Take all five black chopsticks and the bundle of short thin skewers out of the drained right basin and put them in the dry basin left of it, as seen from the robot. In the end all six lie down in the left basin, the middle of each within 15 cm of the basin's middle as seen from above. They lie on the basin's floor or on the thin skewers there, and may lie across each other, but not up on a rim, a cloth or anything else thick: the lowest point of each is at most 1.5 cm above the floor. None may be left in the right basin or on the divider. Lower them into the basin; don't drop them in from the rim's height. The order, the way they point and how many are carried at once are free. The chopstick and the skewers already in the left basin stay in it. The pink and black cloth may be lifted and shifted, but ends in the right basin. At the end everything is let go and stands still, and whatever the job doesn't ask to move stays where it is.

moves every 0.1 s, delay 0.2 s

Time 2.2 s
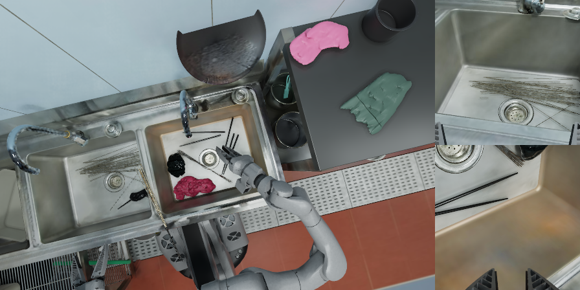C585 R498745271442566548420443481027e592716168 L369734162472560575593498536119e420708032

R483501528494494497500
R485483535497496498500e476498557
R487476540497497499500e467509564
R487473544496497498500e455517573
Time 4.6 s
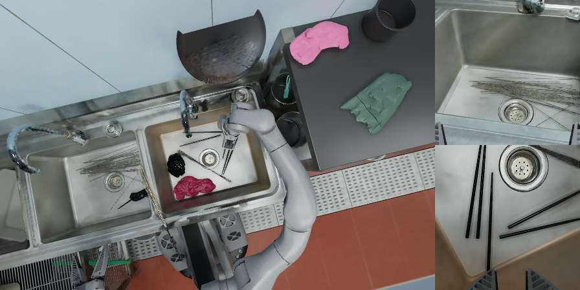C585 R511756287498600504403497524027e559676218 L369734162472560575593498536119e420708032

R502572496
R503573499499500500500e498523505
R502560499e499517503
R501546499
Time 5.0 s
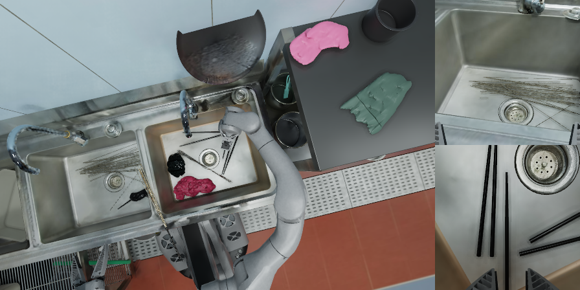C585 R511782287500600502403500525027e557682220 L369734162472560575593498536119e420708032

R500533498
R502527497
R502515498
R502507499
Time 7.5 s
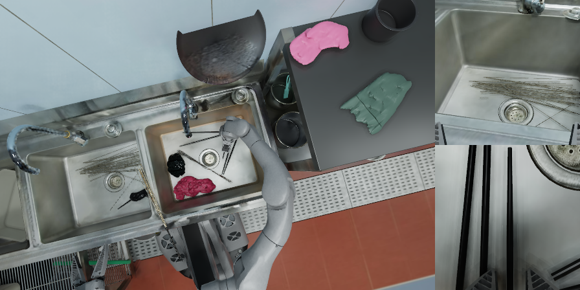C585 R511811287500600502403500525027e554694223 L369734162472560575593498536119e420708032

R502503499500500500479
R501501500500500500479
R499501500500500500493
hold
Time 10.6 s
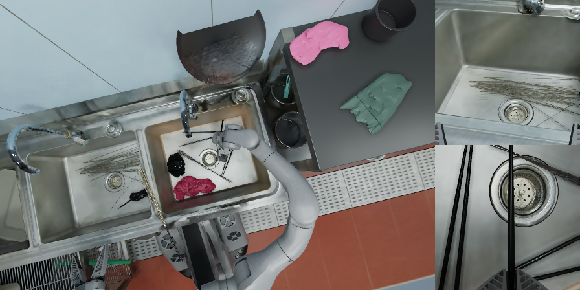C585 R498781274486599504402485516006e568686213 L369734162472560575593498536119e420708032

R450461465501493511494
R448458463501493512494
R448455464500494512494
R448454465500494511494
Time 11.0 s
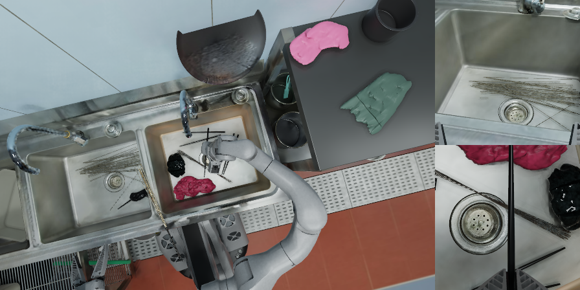C585 R479768260471596503404471506006e570684211 L369734162472560575593498536119e420708032

R447453469500495511494
R445453470499496511494e490490508
R444454475499497509494e483488513
R444461475498497507494
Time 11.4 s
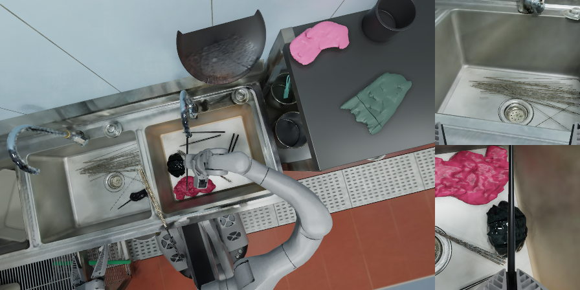C585 R457748248456590500410456500006e568679212 L369734162472560575593498536119e420708032

R439466479499497506495
R435469482500498506495
R431478484500499504494e454489523
R428487484499500503494e446495524
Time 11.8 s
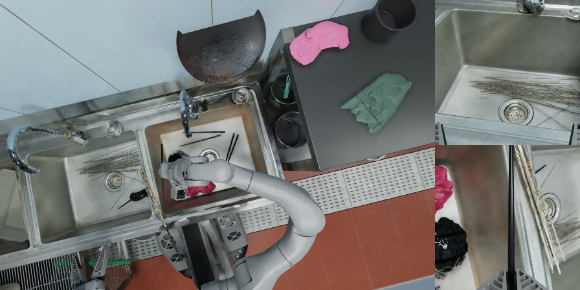C585 R433733239447585497415447498006e557673218 L369734162472560575593498536119e420708032

R429510481
R429519481499501500495
R432529481499502499494
R435537481499503499494e437524511
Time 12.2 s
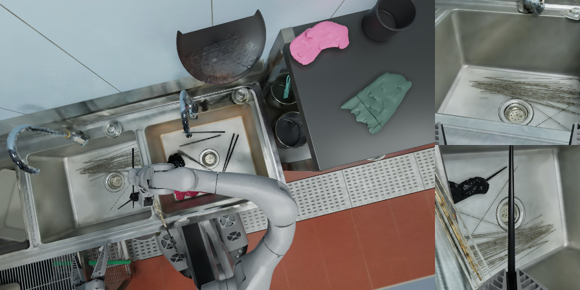C585 R404732235445583499417445499006e536671226 L369734162472560575593498536119e420708032

R439545480499504499494e439534507
R445555480498505498495
R447557481498505499494
R450558482499505500494
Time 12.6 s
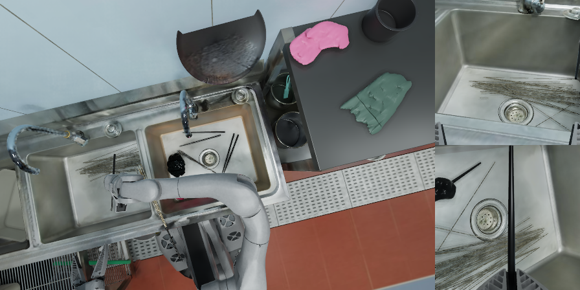C585 R379748229445584502416445505006e512679228 L369734162472560575593498536119e420708032

R455562481499505500494e452547486
R458564481499506500494e454552481
R464569480498507499494
R467571482499507499494
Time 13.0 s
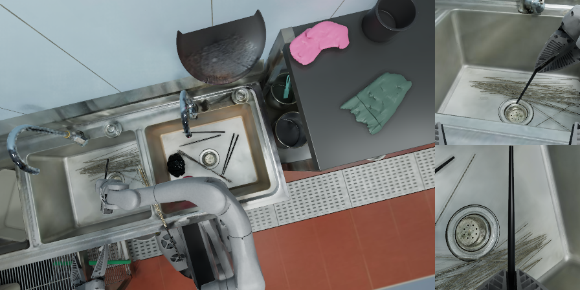C585 R360771225445583506417445512006e493694224 L369734162472560575593498536119e420708032

R474569484501506500494
R481567485501505500495e477554467
R489551488500504499494e486545473
R497541488498503499494
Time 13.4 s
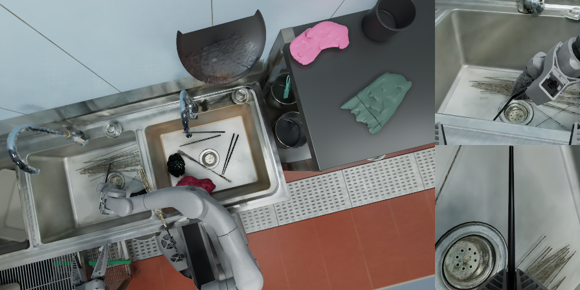C585 R349797222446583514419444517006e481711214 L369734162472560575593498536119e420708032

R499520493
R500508497
hold
hold
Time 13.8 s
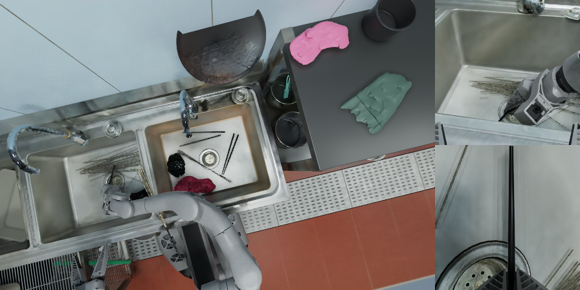C585 R349808219447584514419446521006e478720208 L369734162472560575593498536119e420708032

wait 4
R499500499500500500518
R500499500500500500518
R501488500500499500515
R502477501500498500500
R507455506501495499500
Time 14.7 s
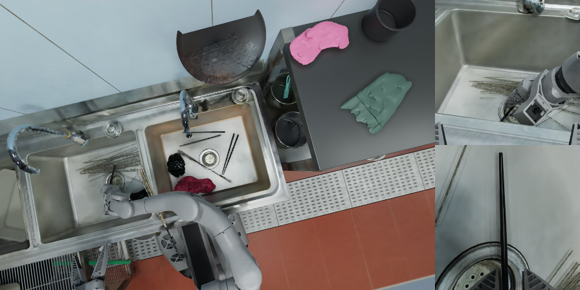C585 R348807218447584513419446520022e478718210 L369734162472560575593498536119e420708032

R512441508501492498500
R518431511502490498519e521469525
R525429512504488498519e525470525
R534436513505487497511
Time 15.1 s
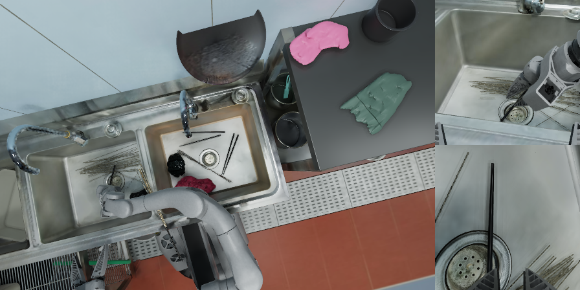C585 R352786220448585509416447511031e483709217 L369734162472560575593498536119e420708032

R536436515507487497500
R540437515507487497500
R544438515508486497500
R549442516509486497500
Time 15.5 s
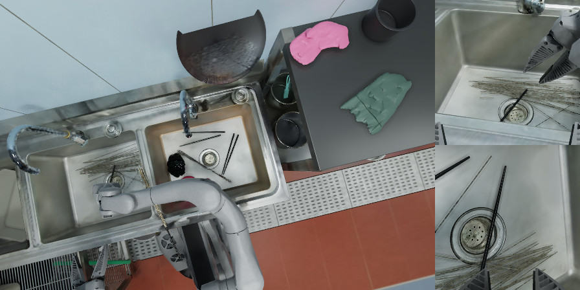C585 R367762224451587506413451491041e495695225 L369734162472560575593498536119e420708032

R551445515509486497500
R555450515509486497500
R559454515509486497500
R565466515509486496500
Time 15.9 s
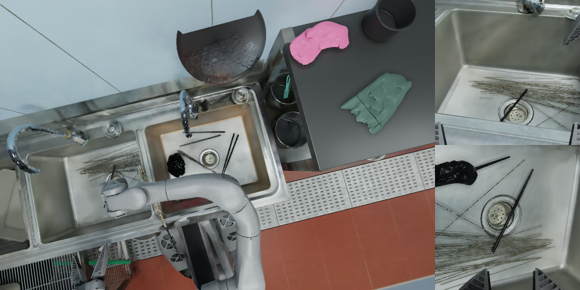C585 R387741229453588507415458468041e510683229 L369734162472560575593498536119e420708032

R568476516509486495500
R570494516508487494500e550488496
R570507515507487493500e548494494
R566520514505488492500
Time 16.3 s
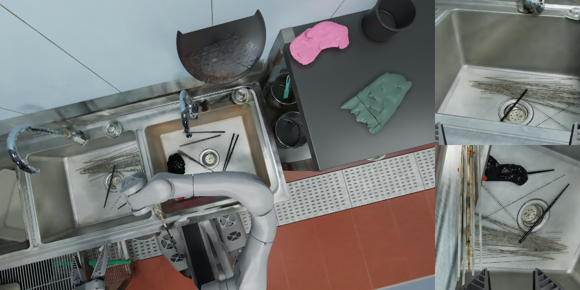C585 R414734234459591508421469448041e528678229 L369734162472560575593498536119e420708032

R563530513504489492500
R559542510502490491500
R556549508501490491500
R551553505501490491500e522516494
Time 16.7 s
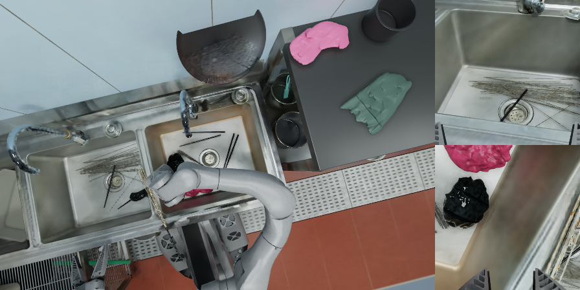C585 R439745240468594508427482434041e543680227 L369734162472560575593498536119e420708032

R549555503500490491500e519516494
R545553503500490491500
R545557501499491490500
R544558499499491490500
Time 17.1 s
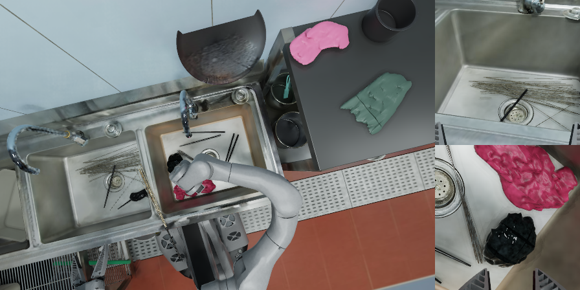C585 R458767243480598507436492424041e550689225 L369734162472560575593498536119e420708032

R542557499499491491500
R534547497498493493500
R528538496498494494500
R520527498499495496500
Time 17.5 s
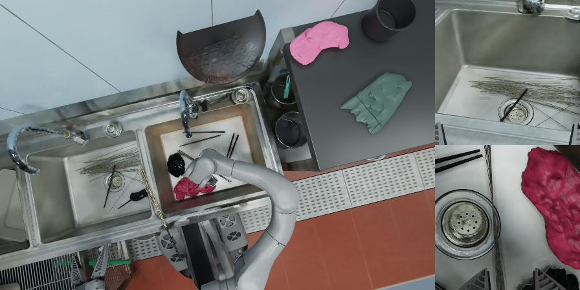C585 R474789244491600505444499417041e553698223 L369734162472560575593498536119e420708032

R515520498499497497500
R508510498e501499500
R503503499e500495501
R498496503
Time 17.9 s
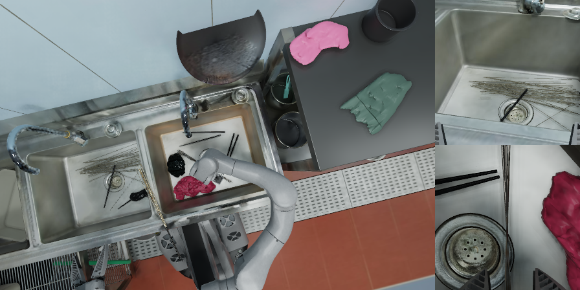C585 R481798242496600502448500414041e554703222 L369734162472560575593498536119e420708032

R498497503
R499498502
R499498502
R499498502
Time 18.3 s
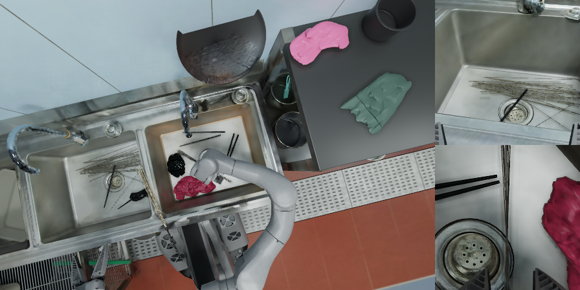C585 R481798243496600503448500414041e554702222 L369734162472560575593498536119e420708032

R499498501
R499498501
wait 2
Re499484502
Re499470503
R495493507e497462503
R494491508e494460503
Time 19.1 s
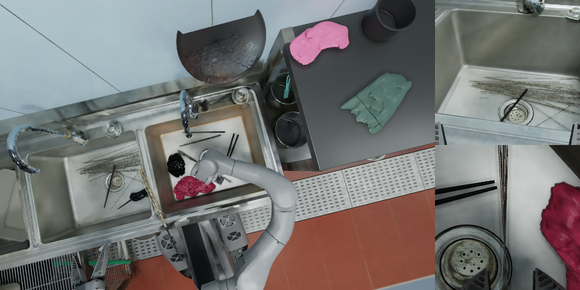C585 R482800241497600501448499415041e554697223 L369734162472560575593498536119e420708032

R494491508e493463502
R493491508
R494493506
R498498502
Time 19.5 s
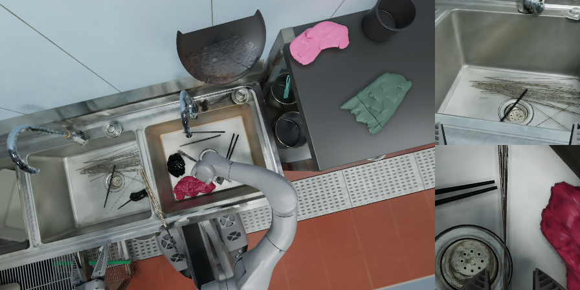C585 R481798243496600503448500415041e553686223 L369734162472560575593498536119e420708032

hold
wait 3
R500508502
R500517504
R501527502
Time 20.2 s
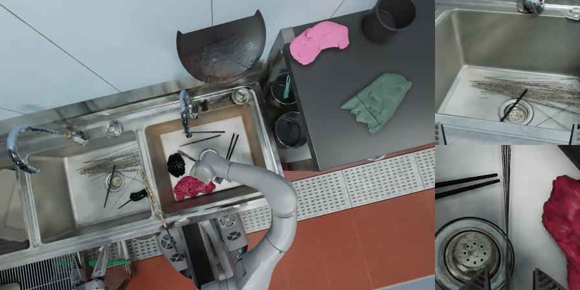C585 R480798244495600504448501414041e552685223 L369734162472560575593498536119e420708032

R501532501
R500527498
R500521496
R500514497
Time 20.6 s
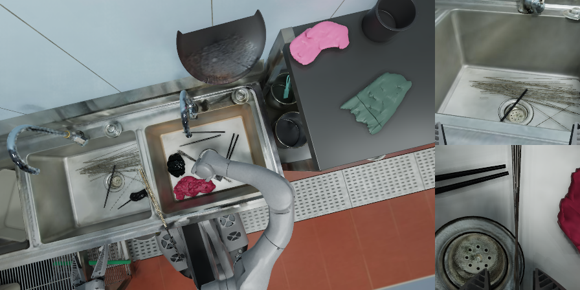C585 R481808246495600504448501414041e551689224 L369734162472560575593498536119e420708032

R501510497
R501506497
R501505497
R501504498499500499468
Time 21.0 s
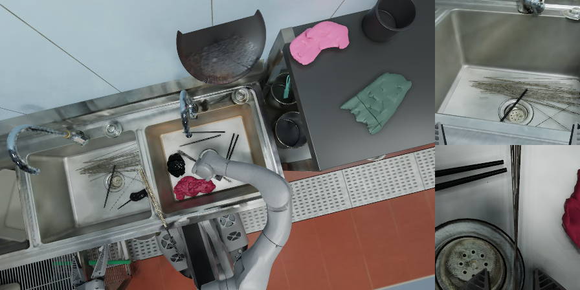C585 R480811246495600504448501414041e551692224 L369734162472560575593498536119e420708032

R501504498499500499468
R501503497499500500485
R502503496
R502500496
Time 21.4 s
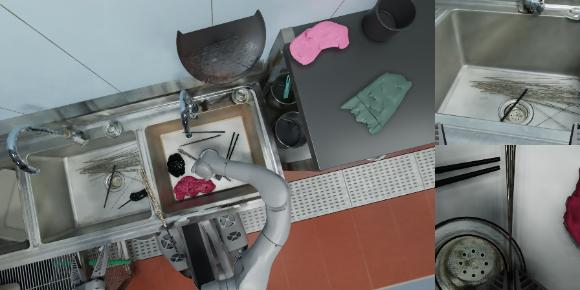C585 R480812246495600504448501414005e550692225 L369734162472560575593498536119e420708032

R502498496
R503487500500500499495
R505478503500500499494
R501461504500501500500
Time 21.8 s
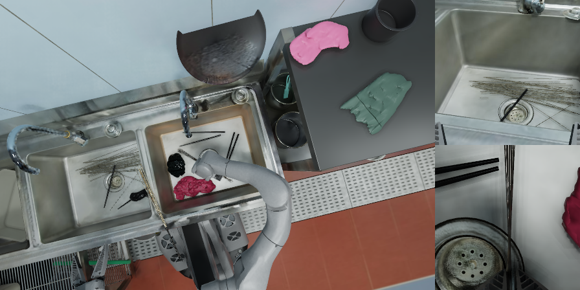C585 R480810246495600503448501414000e551690224 L369734162472560575593498536119e420708032

R495448501500502502500
R488447505502504503500
R483454507502506504500e502470495
R483466507502506505500e501476496
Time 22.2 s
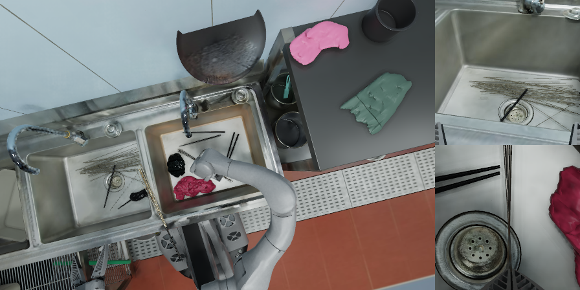C585 R478793247493600504445500416000e552683223 L369734162472560575593498536119e420708032

R483474508503506505500
R490486503501503503500
R497495501
hold
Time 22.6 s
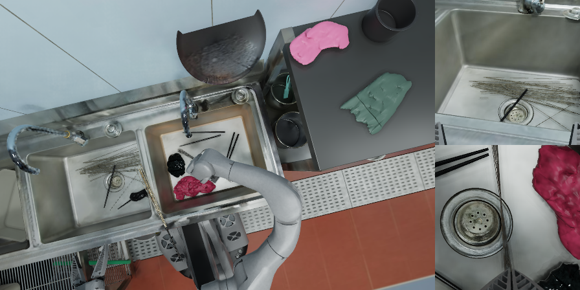C585 R473783249488599507440498420000e552676222 L369734162472560575593498536119e420708032

hold
hold
hold
hold
hold
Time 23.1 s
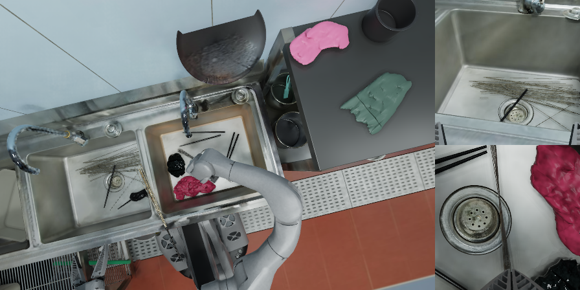C585 R473783249488599507440498420000e552676222 L369734162472560575593498536119e420708032

R497510504500498498536
R493520508500496497536
R491541509499493496525
R490556509499492495505
R495557502498495495500
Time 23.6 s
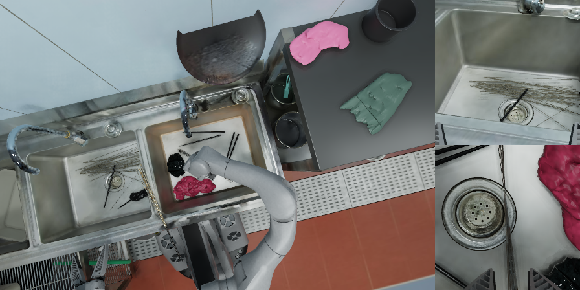C585 R470789253490599507444500417034e547679225 L369734162472560575593498536119e420708032

R496549497498497497500
R497536498
R498528497
R499518498
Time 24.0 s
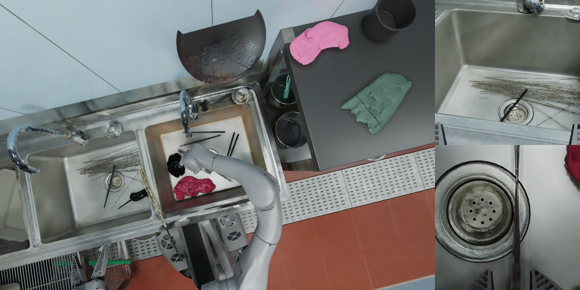C585 R468807255494600505448502414035e539688228 L369734162472560575593498536119e420708032

R500511498
R500507499
R500506499
R500505499500501501474
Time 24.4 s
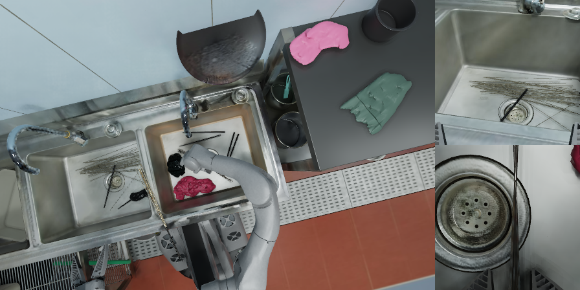C585 R468811254494600505448502414035e538691229 L369734162472560575593498536119e420708032

R500505499500501501474
R500504499500500500489
R500504500
R501504499
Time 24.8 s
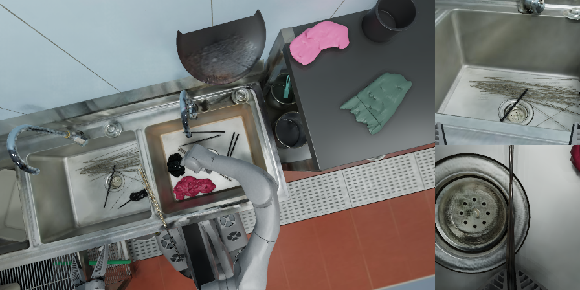C585 R468812254493600505448501415005e538691229 L369734162472560575593498536119e420708032

R501504499
R501504499
R501504499
R501504498
R501504498
R501504498
R501504499
R501504499
R501504498
R502504498
R501504498
R501504498
R501503498500500500519
R501503499500500500519
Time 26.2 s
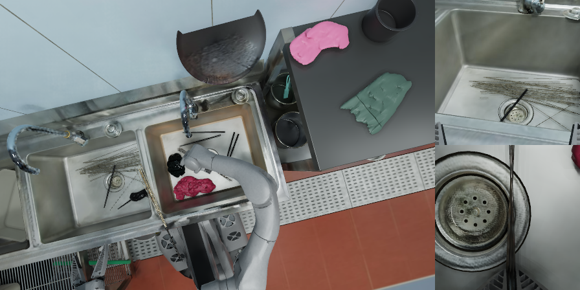C585 R468812255493600505448501415005e538691229 L369734162472560575593498536119e420708032

R501504498500500500514
R501504498
R501503499
R501503500
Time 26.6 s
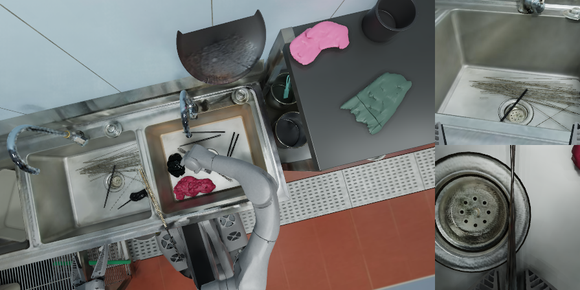C585 R468812254494600506448501414023e538691229 L369734162472560575593498536119e420708032

R500503500
R500503499
R501503499
R501503500
R500503500
R500503500
R500503499
R500503499
R500503499
R500503500498500498500
R500504500497500497500
R501504497497500497500
R501504496497500498500
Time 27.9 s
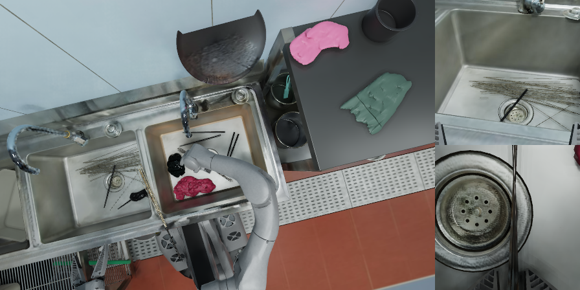C585 R468812256495600504448501415023e536691229 L369734162472560575593498536119e420708032

R500503496
R500502497
R500502497
R500502497
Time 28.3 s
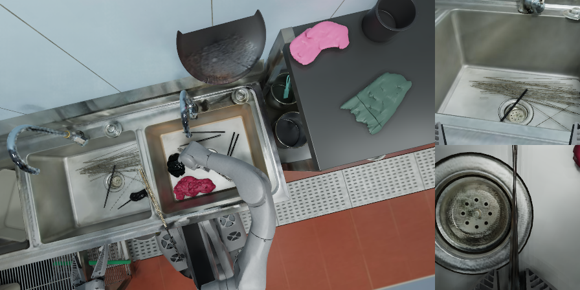C585 R468813255497600502448500415024e534692230 L369734162472560575593498536119e420708032

R500502497
R500502497
R500502497
R500502497
R500502497
R500502497
R500502497
R500502497
R500502497
R500502497
R500502497
R500502497499500499484
R500502497499500499484
R501502497500500500494
R501502496
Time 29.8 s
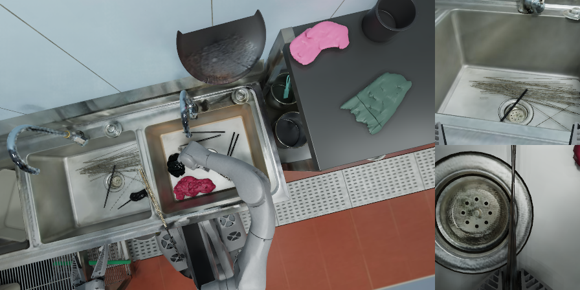C585 R468813255498600502448501415013e533692230 L369734162472560575593498536119e420708032

R501502497
R501502497
R501502497499500500504
R501502497
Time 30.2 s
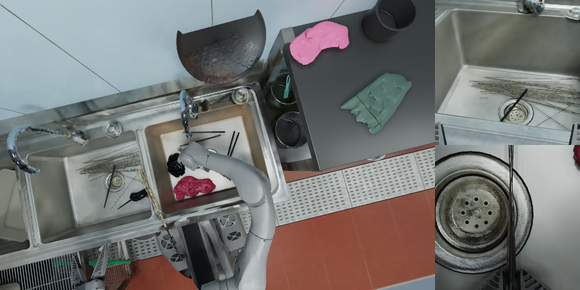C585 R468813255497600503448501415013e533691230 L369734162472560575593498536119e420708032

R500502497
R501502497
R501502497
R501502498
R501502498
R502502498
R502502498
R501502498
R501502498
R502502498
R502502498
R502502498
R501502498
R501500498
R501498498
R500487498502499499490
R499477499503499498490
R493460503506500499490
R489447504509500499490
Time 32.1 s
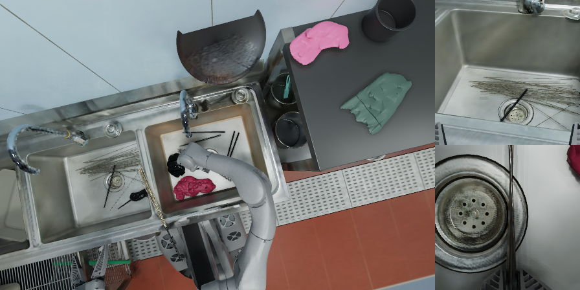C585 R467809254498600504448502414012e534688229 L369734162472560575593498536119e420708032

R485447506509501501490
R484452509507503503490
R487465508505503503490
R490474507504503502490
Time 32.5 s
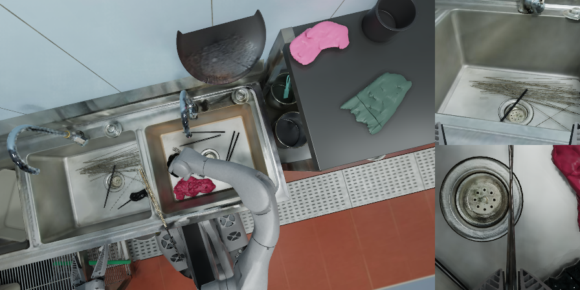C585 R463790255498599513447510416012e534678228 L369734162472560575593498536119e420708032

R494486504
R497494503
R499498501
hold
